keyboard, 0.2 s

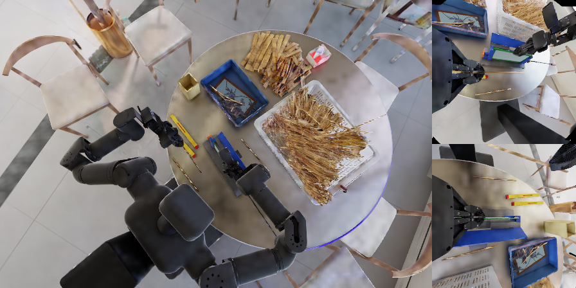R 55 1291 170, -22 91 35, 84 -1 55, 3. L -180 1207 252, 44 85 -29, -80 22 -56, 5. Camera 1450, 0 98 20, 100 0 0

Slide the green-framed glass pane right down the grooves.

R> f4 x3 L> x5
